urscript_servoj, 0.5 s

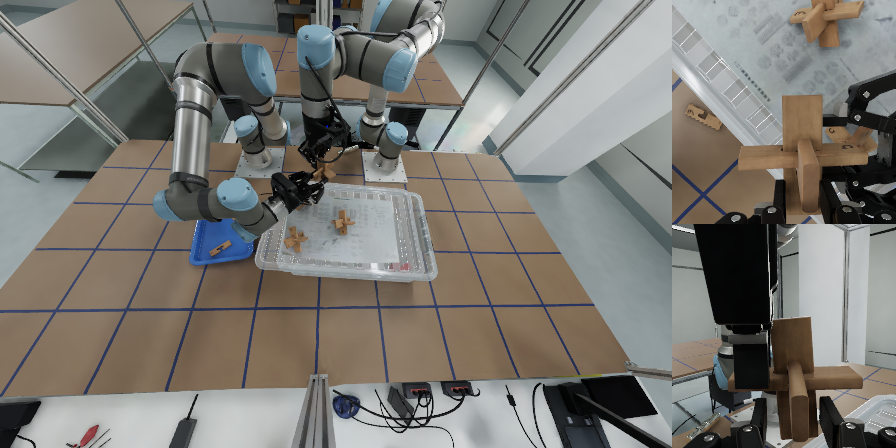R joints 95 -58 76 -19 -41 181, 399 -4 327, -71 70 0, 70 71 -1, 42. L joints -122 -94 -84 -92 89 -78, 372 -16 364, -1 -1 -100, 71 -70 0, 28. Camera 870 7 819, -49 7 -87, 2 100 6
servoj([1.6546, -1.0155, 1.3236, -0.3240, -0.7147, 3.1654]) # right
rq_move(132) # right
servoj([-2.1260, -1.6386, -1.4663, -1.6048, 1.5615, -1.3608]) # left
rq_move(173) # left

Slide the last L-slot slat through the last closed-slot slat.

servoj([1.5553, -0.9597, 1.2394, -0.3325, -0.8226, 3.1245]) # right
rq_move(131) # right
servoj([-2.0925, -1.6672, -1.4300, -1.6447, 1.6005, -1.3123]) # left
rq_move(255) # left
